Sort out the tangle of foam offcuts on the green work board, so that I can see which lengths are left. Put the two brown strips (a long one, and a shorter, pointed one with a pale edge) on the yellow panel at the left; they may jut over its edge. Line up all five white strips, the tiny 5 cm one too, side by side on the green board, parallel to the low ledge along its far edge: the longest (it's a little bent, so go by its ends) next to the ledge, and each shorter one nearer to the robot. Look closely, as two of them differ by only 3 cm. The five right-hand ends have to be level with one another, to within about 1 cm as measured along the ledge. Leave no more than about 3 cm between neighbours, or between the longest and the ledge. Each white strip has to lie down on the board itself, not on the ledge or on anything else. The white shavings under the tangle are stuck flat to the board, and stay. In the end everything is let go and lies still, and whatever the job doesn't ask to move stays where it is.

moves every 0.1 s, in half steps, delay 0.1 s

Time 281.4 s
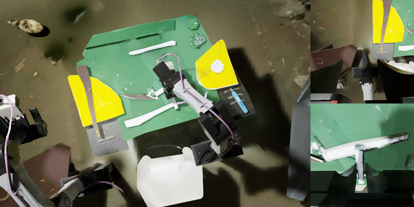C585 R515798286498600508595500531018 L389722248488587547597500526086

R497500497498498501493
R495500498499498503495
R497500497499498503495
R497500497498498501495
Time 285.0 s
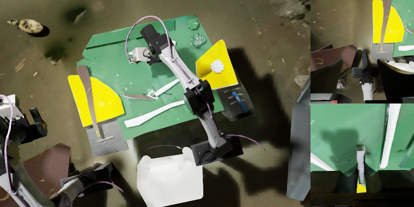C585 R505791328492600504484495599013 L389722248488587547597500526086

R496518500494486507500
R498518496494490505500
R498518496494492505500
R498516496493494503500
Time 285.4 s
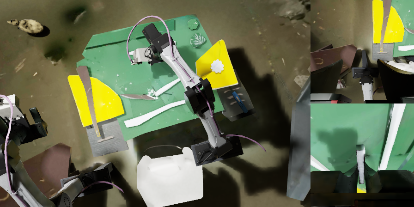C585 R505793329490599503479495598013 L389722248488587547597500526086

R497514495495494503500
R496510495495494504500
R494504496497494503500
R495502498497494503500
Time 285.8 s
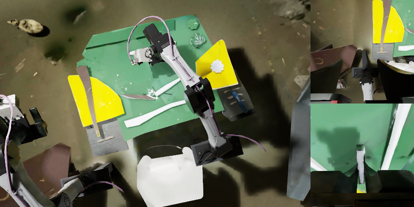C585 R505794328490599501478497598013 L389722248488587547597500526086

R495502498497496503500
R495502498497496503500
R495502498
R495502498
R495502498
R495502498
R495500498
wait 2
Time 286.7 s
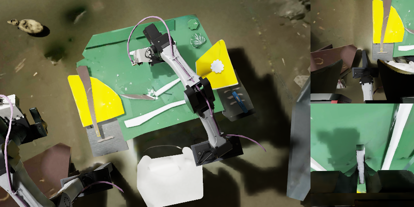C585 R505795328489599500478498597013 L389722248488587547597500526086

hold
hold
hold
R499498503
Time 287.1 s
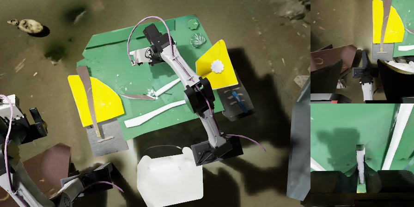C585 R505795328488599499477498597013 L389722248488587547597500526086

R497496503
R499496503
R499496503
R499496503
R499496503
R499496503
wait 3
R500508500499500498500
R501518497497500497500
R503520497
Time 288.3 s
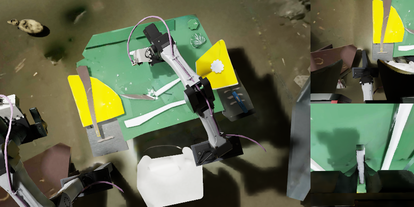C585 R505796328488599499477498597013 L389722248488587547597500526086

R502520495
R503510497
R504506494
R502506495497502499514
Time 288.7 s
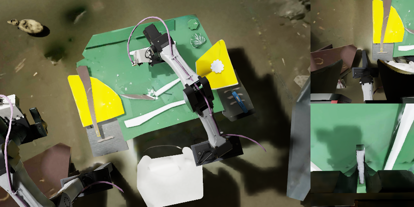C585 R505798328489599498477499597013 L389722248488587547597500526086

R502506495499502498514
R502506495499502498509
R504506494
R502506495
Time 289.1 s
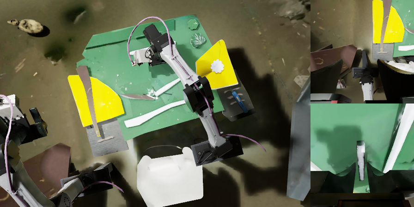C585 R505798328489599498477499597026 L389722248488587547597500526086

R504506494
R500480500503502501500
R498456505509502505500
R493424510515502509500
R491390515521502512500
R488390468520498515500
R484402422519492518500
R482424365511488515505
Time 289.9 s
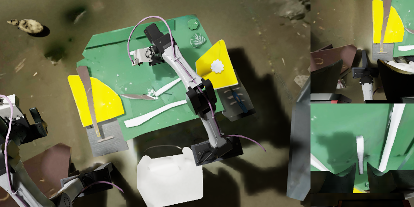C585 R506788326484599505476491597026 L389722248488587547597500526086

R471446333504484514505
R466460317502484514510
R473462318502486514508
R479464327502490514510
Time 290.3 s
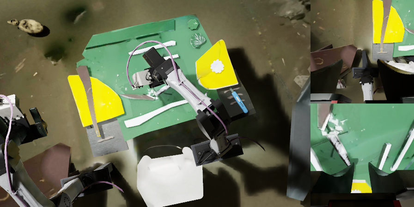C585 R502783302479598505467488594036 L389722248488587547597500526086

R481468335502492514506
R489490357497494512500
R498510377492494510500
R509530419487498506500
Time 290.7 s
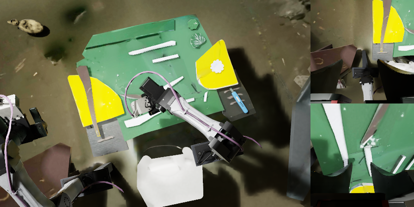C585 R499781277473596503459486590044 L389722248488587547597500526086

R514540445485498505500
R512534468486500504500
R512528474488500503500
R509522481491500504500
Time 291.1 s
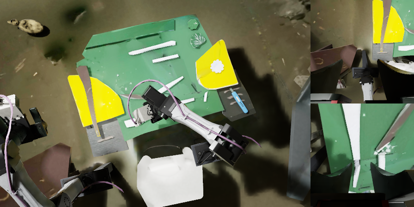C585 R501787269472596495458492590044 L389722248487587547597500526086

R510520484492500502500
R510514489
R507512490
R507510492
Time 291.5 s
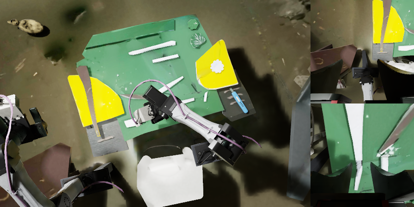C585 R501788268471595493458494591044 L389722248487587547597500526086

R507510492
R507508492
R507508492
R507508492
R507508492
R507508492
R506506495
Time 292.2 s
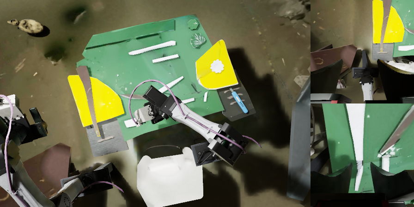C585 R501789268471595492458495591044 L389722248487587547597500526086

R503502497
hold
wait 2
R502504499
R501508497
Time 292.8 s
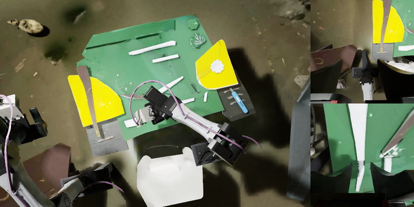C585 R502790267471595491458496591044 L389722248487587547597500526086

R501510497
R501510497
R503514497
R503514497
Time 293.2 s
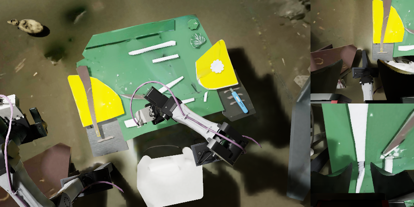C585 R502792267471595492458495591044 L389722248487587547597500526086

R503514497
R501516497
R501520497
R503522497
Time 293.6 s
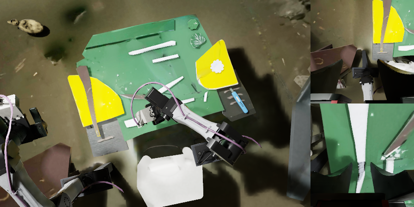C585 R502794267470595492458494591044 L389722248487587547597500526086

R503522497
R503522497
R503520497
R503522497
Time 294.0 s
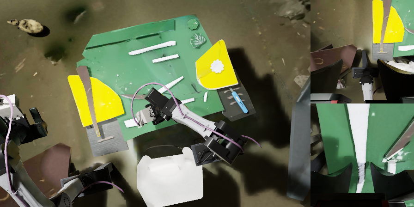C585 R502797267470595492458494591044 L389722248487587547597500526086

R503522497
R500500500500500500500
R500500500
hold
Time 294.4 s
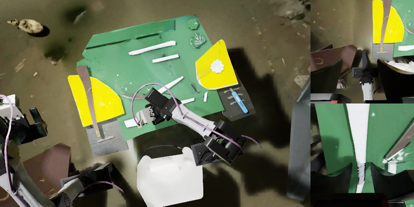C585 R502797267469595493458494590044 L389722248487587547597500526086

hold
R500504500
R500508500
R500508500500500500495
R500508500500500500495
R502508499500500500492
R503508501501500497492
R504508500501500497492
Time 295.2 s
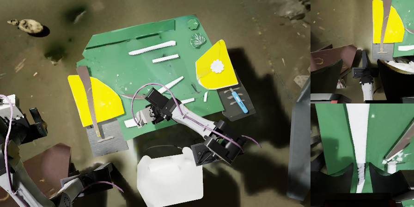C585 R501797267468595492458493590036 L389722248487587547597500526086

R505508502501500497492
R507508501500500496492
R507508501500500496492
R507508501500500496492
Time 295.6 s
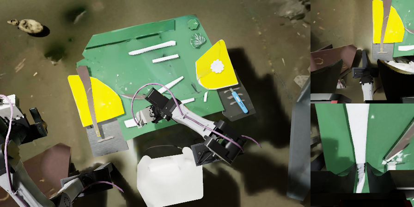C585 R501797267468594492458493590024 L389722248487587547597500526086

R507508501500500496492
R507508501500500496492
R505508502500500496495
R505506502500500496495
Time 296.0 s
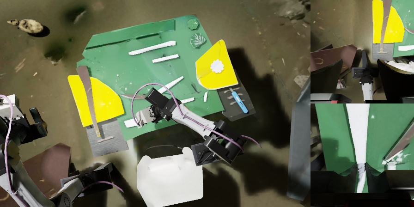C585 R501797267468594492458493590021 L389722248487587547597500526086

R505506502500502496506
R505506502
R505506502
R505506502
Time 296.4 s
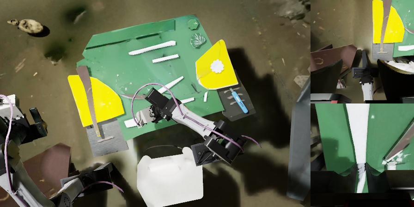C585 R501797267468594492458493590021 L389722248487587547597500526086

R505506502
R505506502
R505506502
R505506502
R505472502
R504438500
R484404541510504502500
R452378586524506513500
R434394634533506520500
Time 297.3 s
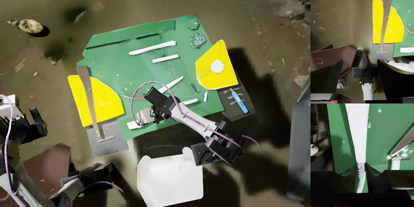C585 R503791267474596489458499591021 L389722248487587547597500526086

R436430653535506514500
R445470658532508507500
R447484657530506504500
R442478661532506507500
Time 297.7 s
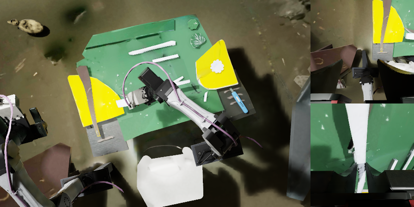C585 R492783293467594506464481591021 L389722248487587547597500526086

R440470666533506509500
R440468666533508509500
R441470664533508509500
R444474656533508509500
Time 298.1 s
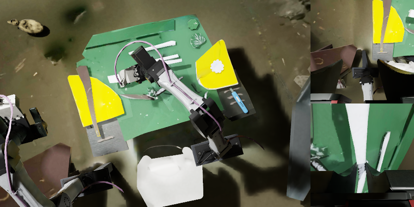C585 R483782316463591519468469590021 L389722248487587547597500526086

R448476650532506507500
R458486634528506507500
R468496616525506506500
R489514576515504504500
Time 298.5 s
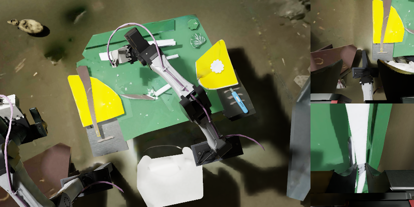C585 R474783340459585533473455585021 L389722248487587547597500526086

R500526547507504501500
R505522529503502501500
R504516522
R501506517503500505500
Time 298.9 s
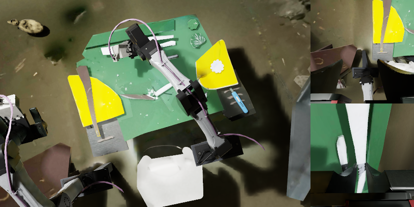C585 R475791347461585535475454585021 L389722248487587547597500526086

R502504510
R503510503496498502500
R500510500
R498508501
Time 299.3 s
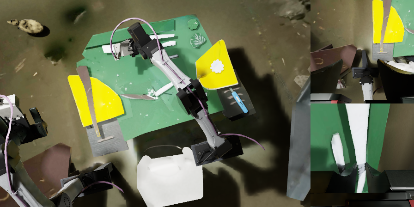C585 R476792348460585535475453585021 L389722248487587547597500526086

R497506499
R497504499
R497502499
R496502502
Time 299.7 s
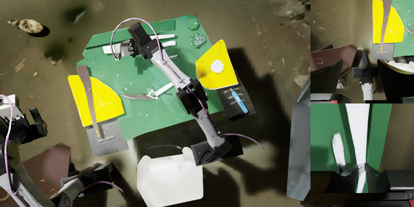C585 R476792348460585535475454585021 L389722248487587547597500526086

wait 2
R496500502
R496500502
R496498502
R496498502
R496498502
R496498502
R496498502
R496498502
R496498502
R496498502
R496498502
R496498502
R496498502
R496498502
R496498502
R496498502
R497496503
R496496502
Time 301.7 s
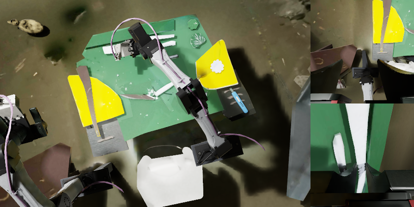C585 R476793348460585534475454585021 L389722248487587547597500526086

R497496503
R497494503
R497492503
R499500503
R499506503500500500500
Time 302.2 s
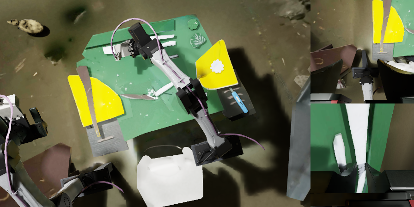C585 R476793348459585534475454585021 L389722248487587547597500526086

R502512499
R505516496
R503510497
R503506497
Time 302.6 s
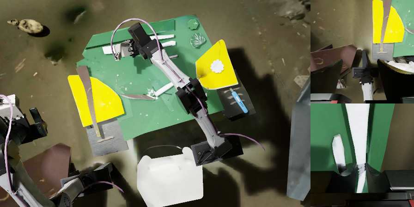C585 R476795348459585534475454585021 L389722248487587547597500526086

R503504497497500499514
R503502497497500499514
R504502498497500499509
R504502498
